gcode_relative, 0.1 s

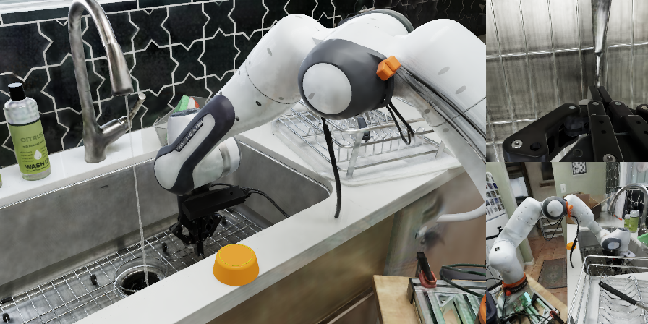R 552 -341 35, -6 8 -100, 78 62 0, 4. Camera 353 520 733, 9 -88 -46, -99 -11 0

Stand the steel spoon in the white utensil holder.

G91 G1 X-1.4 Y-1.3 Z21.9 A-1.4 B-1.4 C-0.1 S0.0
